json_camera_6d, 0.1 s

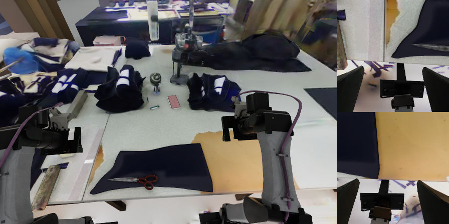R 290 113 622, -2 22 97, 100 -5 4, 87. L -416 162 593, -4 26 96, 100 -6 6, 87. Camera 853, -1 -68 -73
{"right": {"position": [0.290, 0.113, 0.622], "rotation": [-0.055, -0.973, 0.223, 0.998, -0.049, 0.035], "gripper": 0.087}, "left": {"position": [-0.416, 0.162, 0.593], "rotation": [-0.072, -0.964, 0.255, 0.996, -0.058, 0.061], "gripper": 0.087}}

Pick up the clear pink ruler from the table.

{"right": {"position": [0.290, 0.113, 0.622], "rotation": [-0.055, -0.973, 0.223, 0.998, -0.049, 0.035], "gripper": 0.087}, "left": {"position": [-0.425, 0.179, 0.610], "rotation": [-0.059, -0.974, 0.220, 0.997, -0.048, 0.053], "gripper": 0.083}}
